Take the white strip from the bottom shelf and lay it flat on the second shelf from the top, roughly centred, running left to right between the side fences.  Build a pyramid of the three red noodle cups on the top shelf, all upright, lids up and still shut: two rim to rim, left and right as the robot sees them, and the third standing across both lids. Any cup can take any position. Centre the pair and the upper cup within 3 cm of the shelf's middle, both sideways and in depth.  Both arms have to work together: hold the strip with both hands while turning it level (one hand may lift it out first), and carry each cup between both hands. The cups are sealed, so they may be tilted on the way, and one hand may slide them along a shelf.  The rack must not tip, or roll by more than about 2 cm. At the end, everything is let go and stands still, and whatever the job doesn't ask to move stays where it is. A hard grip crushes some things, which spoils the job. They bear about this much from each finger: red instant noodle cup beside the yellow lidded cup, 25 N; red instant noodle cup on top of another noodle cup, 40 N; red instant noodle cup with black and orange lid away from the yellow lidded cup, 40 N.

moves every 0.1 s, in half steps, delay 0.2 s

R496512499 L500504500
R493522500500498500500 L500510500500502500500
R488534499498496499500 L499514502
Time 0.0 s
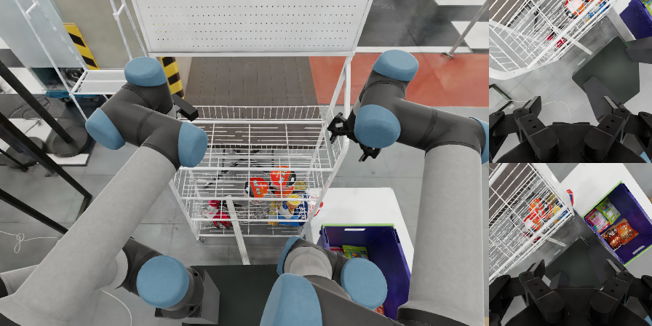C556 R576655362499600502574502433085 L452658360499600498574500433085

R486542499 L499520502500506500500
R484548498498494499500 L497522500
R482550497498494499500 L498524499500506500500
R482552497498494499500 L498526499
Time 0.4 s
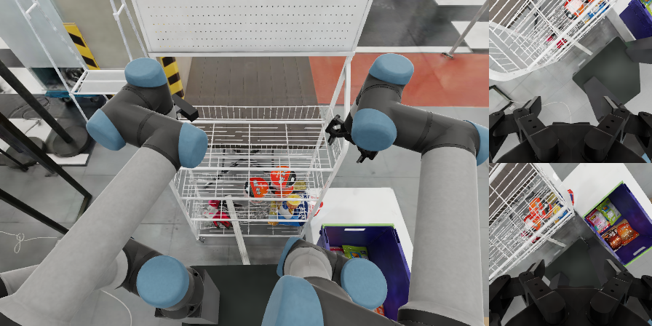C556 R575658362499600502575502434085 L452660360499600499573500432085

R482548497 L498524499500506500500
R484548498498494499500 L498524499
R484548498 L497524498499506502500
R482550497496494499500 L497524498
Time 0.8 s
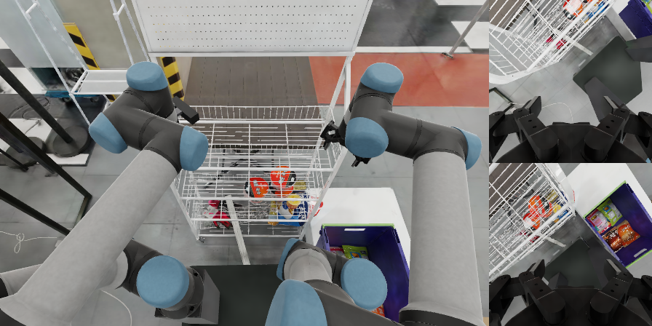C556 R573663362500600502577502436085 L452662361499600499571500430085

R482550497496494499500 L496524499500506503500
R482552497496494499500 L496526499
R482552497 L497526500500506500500
R482552497498496499500 L498526499
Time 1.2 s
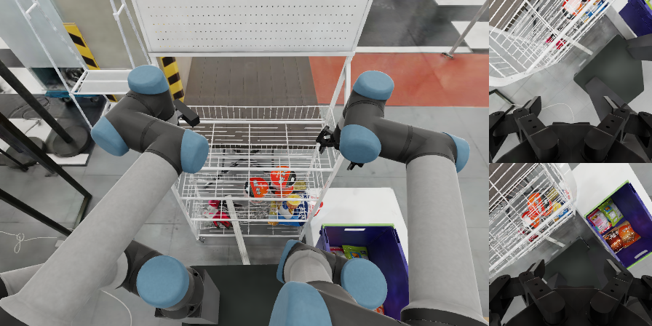C556 R571669362500600501578501438085 L452664361499600500570501429085

R484548495 L498524499500506500500
R484548495498496499500 L498524499
R484548495498494499500 L498524499
R484550495498494499500 L498526499499506502500
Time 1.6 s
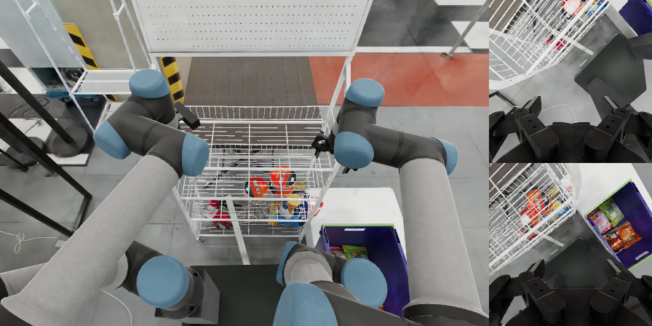C556 R569674362500600501579500439085 L452666361499600500568501427085

R484550495498494499500 L497526498
R484552495497494498500 L497526498499506502500
R484552495497494498500 L497526498499506502500
R484552495497494498500 L498526499500506500500
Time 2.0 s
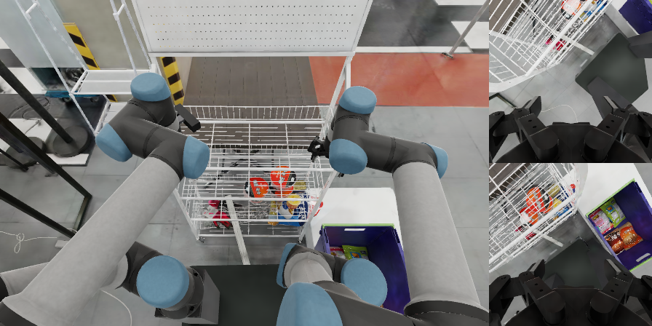C556 R568679362501600501580500441085 L452668361499600501567501426085

R484548495 L498526499
R484548495 L498526499500506500500
R484548495497496500500 L498526499
R482550494497494500500 L497526498499506502500
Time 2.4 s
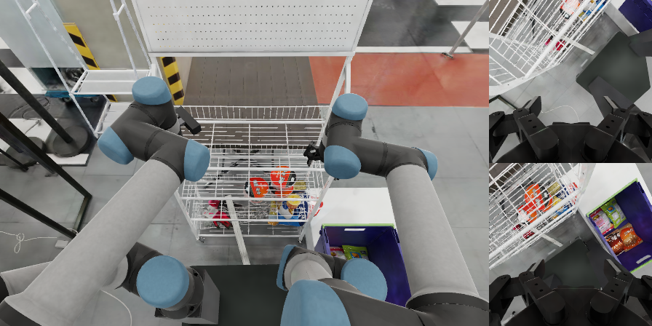C556 R565685361502600500582499443085 L451671361499600501565502424085

R482552494497494500500 L497526498
R482552494498494499500 L497526498499506502500
R482552494498494499500 L497526498
R482552494498494499500 L498526499499506502500
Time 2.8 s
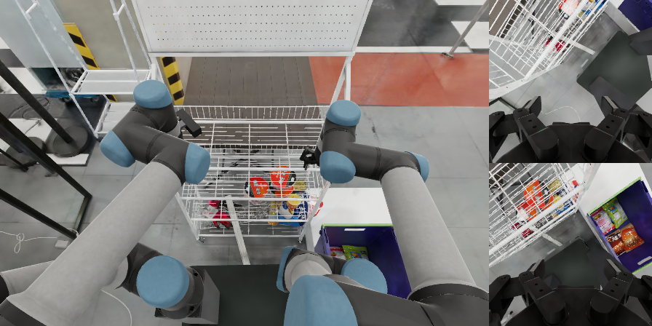C556 R563690361502600500583498444085 L451673361499600501564502423085

R485548493498494499500 L498526499
R485548493497494498500 L498526499502506501500
R485548493497494498500 L497526498
R485550493497496498500 L497526498502506501500
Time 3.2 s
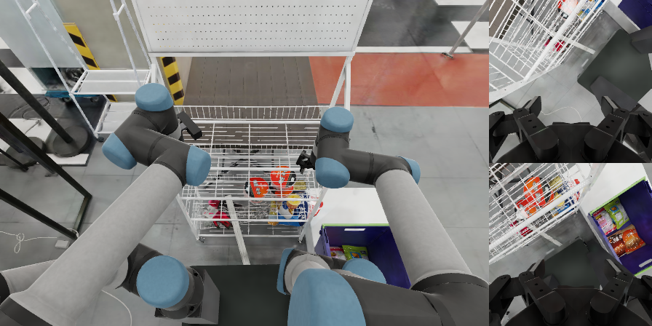C556 R562696361502600500584498446085 L451675362498600502562502422085

R482550494497496500500 L497526498
R482552494497496500500 L497524498499506502500
R482552494497494500500 L498524499499506502500
R482552494498494499500 L498526499499506502500
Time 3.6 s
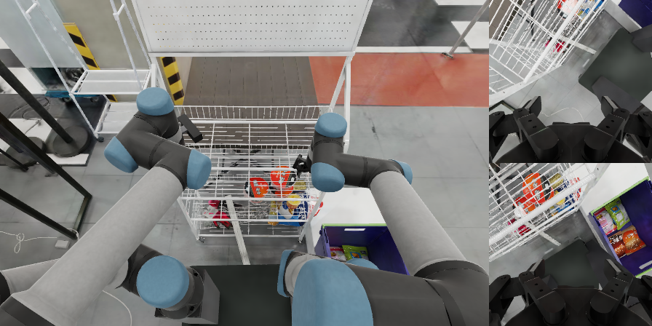C556 R560700361503600499585497448085 L451678362498600503561503421085

R483548492498494499500 L498524499
R483546492 L498524499500506500500
R483548492498494499500 L497524498
R483548492 L497526498500506500500
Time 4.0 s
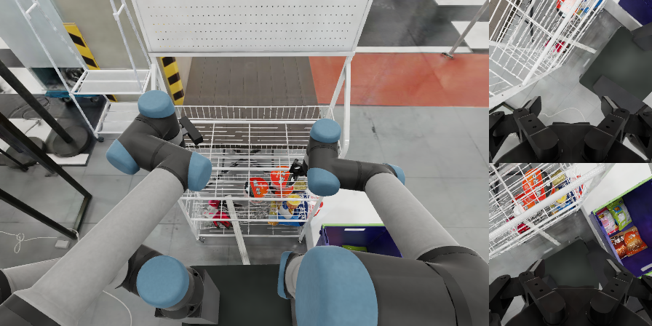C556 R558706361503600499587497450085 L451680362498600503559503419085

R483550492497494498500 L497526498
R483550492497494498500 L497528498499506502500
R483552492497494498500 L497528498499506502500
R483552492497494498500 L497528498499506502500
